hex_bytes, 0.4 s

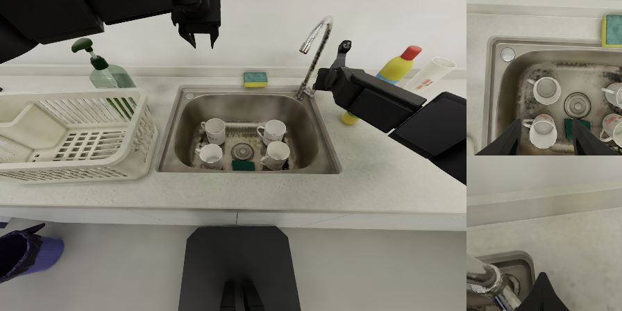R 345 349 539, 15 55 82, 98 0 -17, 0. L -81 190 462, -4 90 43, 100 3 3, 43. Base. Camera 413, 0 86 51, 100 0 0

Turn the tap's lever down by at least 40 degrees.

7AC7527B79387FE71EFFF8686E968077E7C38319058008007FD
